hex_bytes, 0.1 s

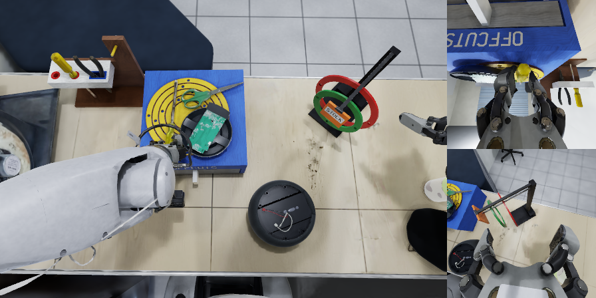R 388 457 212, -21 58 79, 97 0 25, 121. L -134 620 186, 0 87 50, -100 0 -1, 22. Camera 753, 0 96 28, 100 0 0

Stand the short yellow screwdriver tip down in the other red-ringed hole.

800800800800800800000805804778800800800FFF
